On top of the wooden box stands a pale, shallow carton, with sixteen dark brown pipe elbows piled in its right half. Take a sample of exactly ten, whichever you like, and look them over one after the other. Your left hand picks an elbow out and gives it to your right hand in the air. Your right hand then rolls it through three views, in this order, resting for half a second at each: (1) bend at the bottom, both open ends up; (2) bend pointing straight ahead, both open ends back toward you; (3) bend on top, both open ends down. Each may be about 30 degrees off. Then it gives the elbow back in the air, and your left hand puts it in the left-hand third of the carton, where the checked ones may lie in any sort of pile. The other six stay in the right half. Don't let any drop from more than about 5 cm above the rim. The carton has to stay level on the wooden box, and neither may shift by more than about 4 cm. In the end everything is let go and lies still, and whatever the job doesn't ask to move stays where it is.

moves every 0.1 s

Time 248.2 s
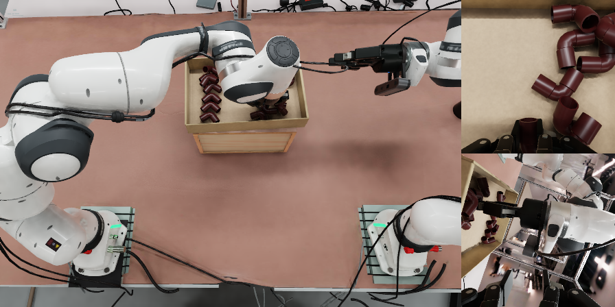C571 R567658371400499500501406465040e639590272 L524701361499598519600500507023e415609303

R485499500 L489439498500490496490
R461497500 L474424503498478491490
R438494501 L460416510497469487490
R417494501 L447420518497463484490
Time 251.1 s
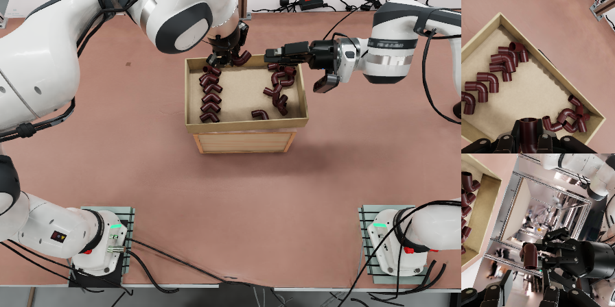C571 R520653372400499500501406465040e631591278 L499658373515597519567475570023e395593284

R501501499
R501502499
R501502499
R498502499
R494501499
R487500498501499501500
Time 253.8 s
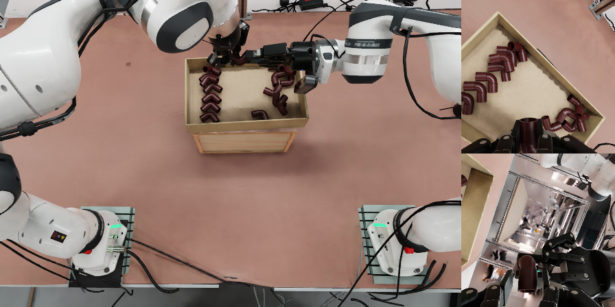C571 R507653371400497498503406465031e628593285 L500658373516597519567475570023e395594285

R502498499500500500460
R502499499500500499477
R502499499500500499478
R502499499500500499478
R502499499
R502499499
R502499499
R502499499
R502499499
R502499499
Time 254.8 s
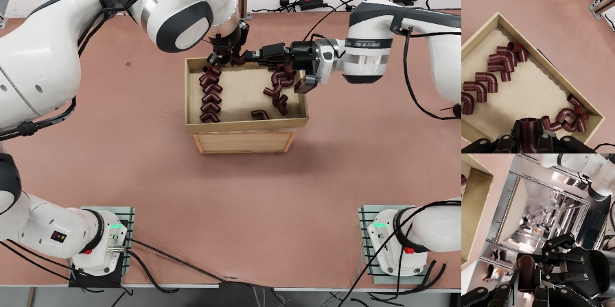C571 R507653372400497499503406465022e628593284 L500658373516597519567475570023e395594285

R502500499
R502500499
R502501499
R502501499
R502501499
R502501499
R502501499
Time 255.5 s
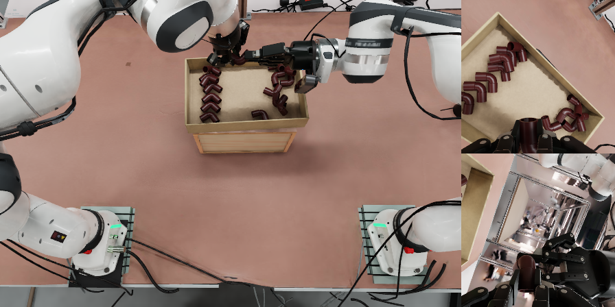C571 R507653371400498499503406465022e628593284 L500657373516597519567475570023e396594285

R502501499
R502501499
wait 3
L498500500
L498500501
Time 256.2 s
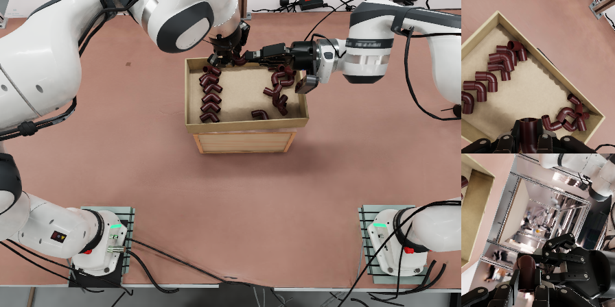C571 R507653371400498499502406466022e628593284 L500658373516597519568476569023e396594285

L498500501500500500518
L498500501500500500518
L498500501500500500518
L499499501501500500512
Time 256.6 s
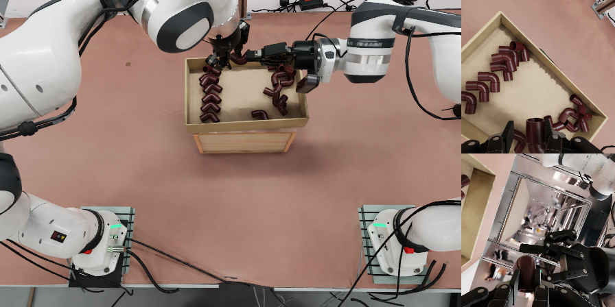C571 R508653372400498499502406466022e628593284 L499658372515597518568477570041e396594285

R497499497 L500498502
R497498497 L500498502
R497498497 L500498502
R497499497 L501498502
R497500498 L501498502
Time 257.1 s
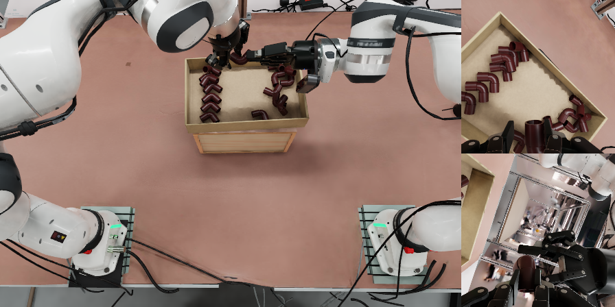C571 R508653372400498499503406465022e628593284 L499658373515597518568476570041e396594285

R497500498 L501498501
R497501498
R498501499 L499498500
L498497499
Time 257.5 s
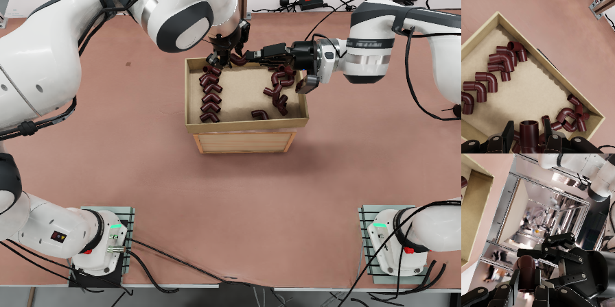C571 R507653371400498498503406465022e628593284 L500658373516597519568476570041e396594285

L496486497
L494474494
L493463492
L491456490
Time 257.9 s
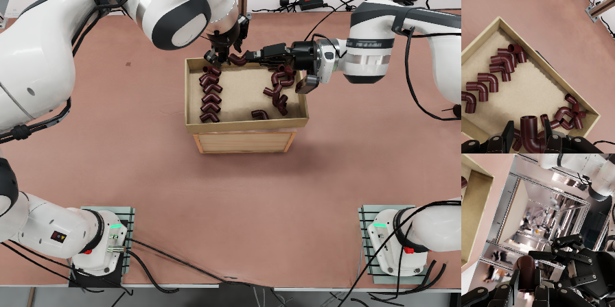C571 R507653371400498498503406465022e628593284 L499652372516597521568474569041e395593283

R500501502511501501490 L493465492499508502500
R500501502522501501490 L496476494499515504500
R500501502542502501490 L499488496500530507500
R500501502556502501490 L501494498501541510500
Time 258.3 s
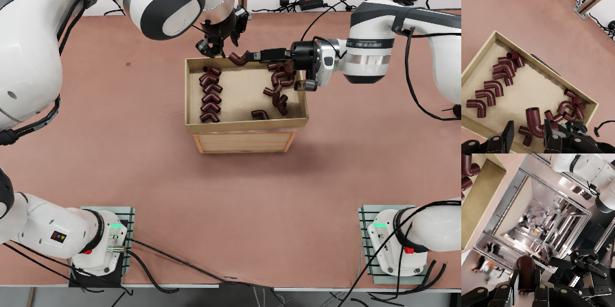C571 R507653371400498498503419442022e628593284 L496644371514597521581476553041e394593281

R500501502565503501490 L503495500502550512500
R500501502569503500490 L504494501502554513500
R500501502570503500490 L506494503502556513500
R500500502571503500490 L508495504502557513500
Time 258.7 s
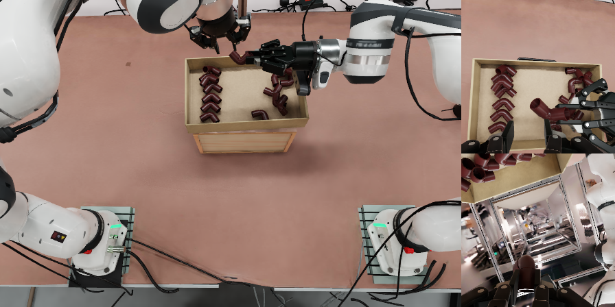C571 R507653371400499499502477403022e628593284 L495642370512597519599488500041e395593282

R499500502560502500490 L508495506502557513500
R499499502550502500490 L508496506502558513500
R499499502531502500490 L508496506501552511500
R499499502517501499490 L507497506501546509500
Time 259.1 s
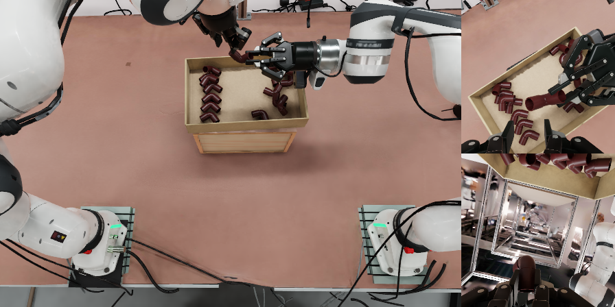C571 R507653371400499499501524403022e628593284 L496640370510598517583501444041e396594285

R499499502508501499490 L506498506499531506500
R499499502504501499490 L505499506499518504500
R499499502503501499490 L505500505498509502500
R499499502 L505500505498504501500
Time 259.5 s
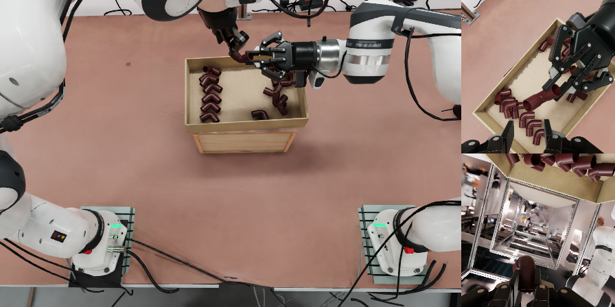C571 R507653371400500499500528404022e628593283 L496640370509598516570505428041e397595287

R499498502 L505501504498502501500
R500498502 L504501505
R500499502 L505500505
L504499504
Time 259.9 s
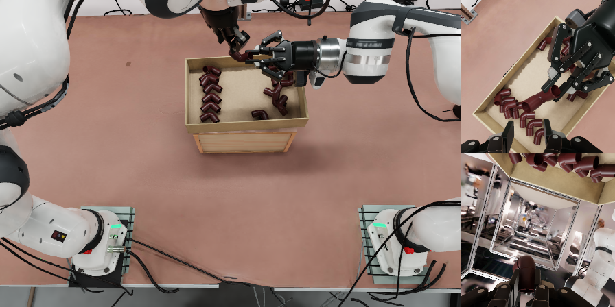C571 R507653371400500500500529404022e628593283 L497640371508599515569505427041e398595289

L503499503
L501498500
R499501501511500501490 L500498499
R499501500522500501490 L499499498
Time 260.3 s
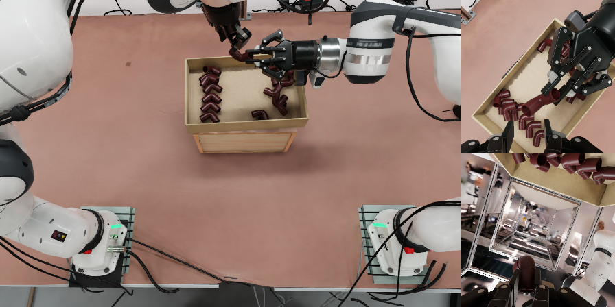C571 R507653371400500500500535406022e628593283 L498640372509599514569504427041e399596291

R499501500542500501490 L499499498
R499501501556500501490 L498500498
R500500501566500501490 L498500498
R500500501570500501490 L498500499
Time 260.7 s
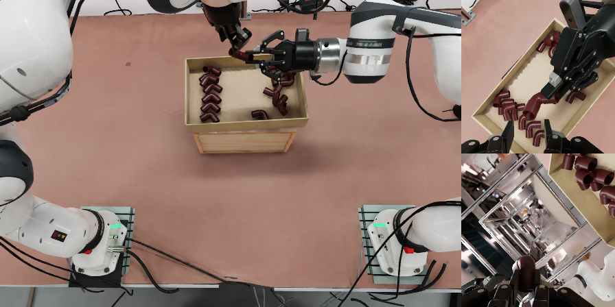C571 R508653371400500501500581441022e628593283 L498640372509599514568504427041e399596291

R499500501572500501490 L498500499
R499500501572499501490 L498500498
R499500500561499501490 L498500498
R499500500550499501490 L498500498
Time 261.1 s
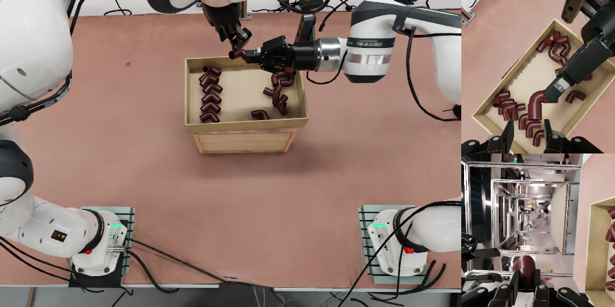C571 R508653371400500501500600509022e628593283 L498640372509599514568504427041e399596291

R499500500531499500490 L498500498
R499500500516499500490 L498500498
R499500500506499500490 L498501499
L498501499
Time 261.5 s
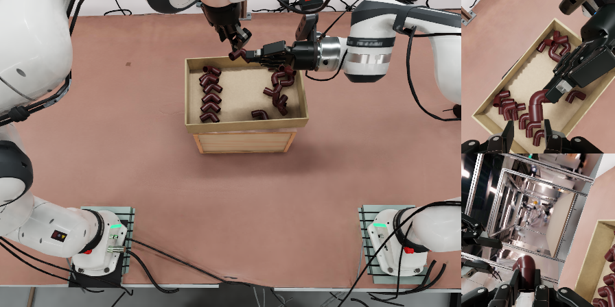C571 R508653371400500501500596528022e628593283 L498640371509599514568504427041e399596290

L498501499
hold
hold
hold
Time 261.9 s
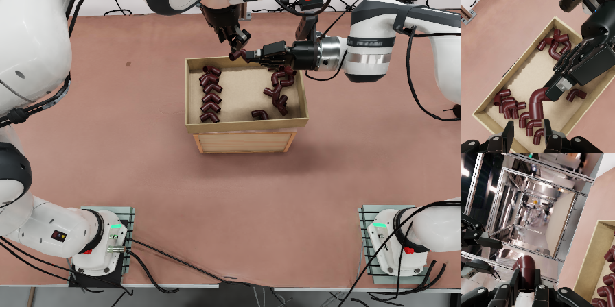C571 R508653371400500501501596529022e628593283 L497640371508599514568505427041e398596290

hold
hold
L502500501
L502500500
R499501501510500501490 L503500500
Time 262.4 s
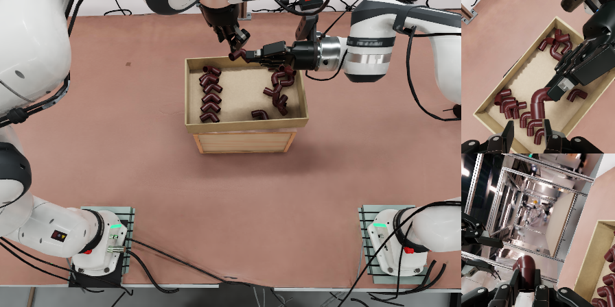C571 R508653371400500501501595530022e628593283 L497640371508599514569505427041e398596290

R499501501521500501490 L502500500
R499501501539500501490 L502500500
R499500501552500501490
R499500500560500501490
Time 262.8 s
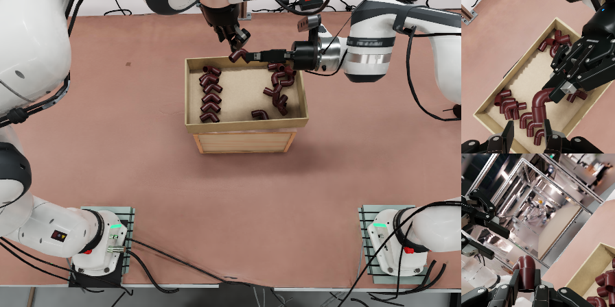C571 R507653371400500501500575566022e628593283 L497640371508599515569505428041e398596290

R499500500564500501490
R499500500565500501490
R500500501566500501490
R500500501556500500490
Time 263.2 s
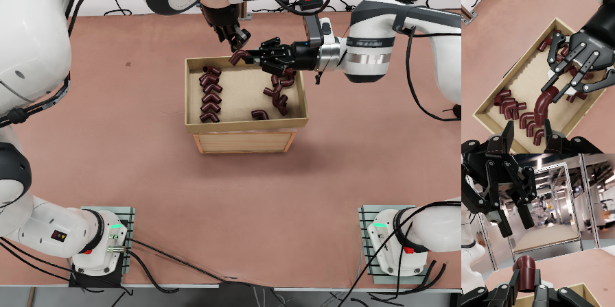C571 R507653371400499500500516599022e628593283 L497640371509599515569505428041e398596290

R500500501546500500490
R500500500528500500490
R500500500515500500490
R500500500506500500490
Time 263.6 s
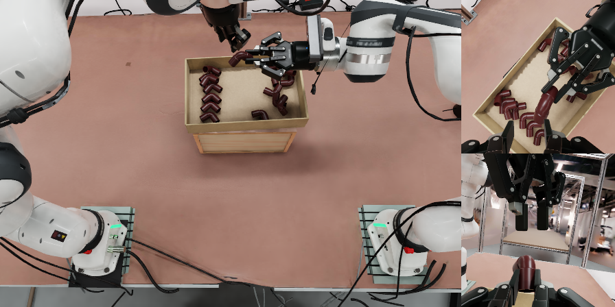C571 R507653371400499500500486599022e628593283 L497640371509599515569505428041e398596290

hold
hold
hold
hold
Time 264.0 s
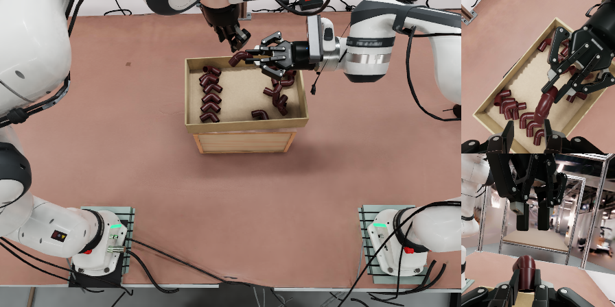C571 R507653371400499500500484599022e628593283 L497640371509599515569505428041e398596290

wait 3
R500500500489500499490
R500500500478500498490
R500500500458501496490 L501502500501500499500
R500500501443502494490 L501504499502500498500
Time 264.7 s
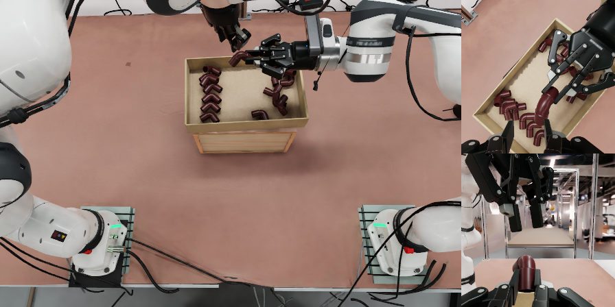C571 R507653371400501500500509600022e628593283 L498640372509598515569505427041e398596289

R500499501437503492490 L501510498505500496500
R500498500451503494490 L498509497504500497500
R500498499449504493490 L494511494506500497500
R501498498445505493490 L491511493507500496500
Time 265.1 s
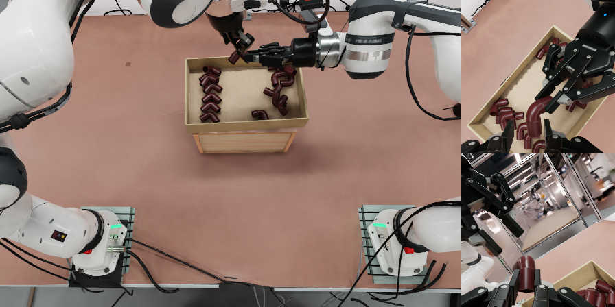C571 R507654372400506500503555584022e628593283 L500643372513597518568505427041e397595288

R502498498455505494490 L490507493506500497500
R502497497451506493490 L488509492506500497500
R502497497454506494490 L488508493506500497500
R502497496456506495490 L489507494506501497500
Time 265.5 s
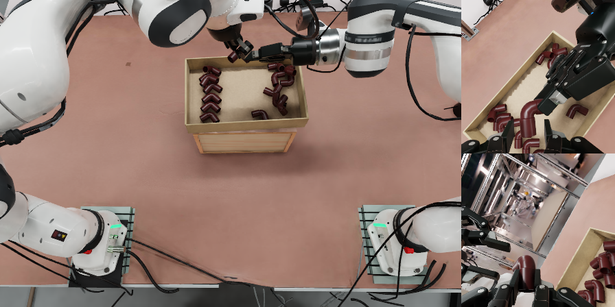C571 R507654372401511499510591541022e628593282 L501646372518595525569506428041e394593281

R502497497470505496490 L489505495504501498500
R502497496483504497490 L489501495
R502498496492502498490 L490499496
R501497496496502499490 L491497497
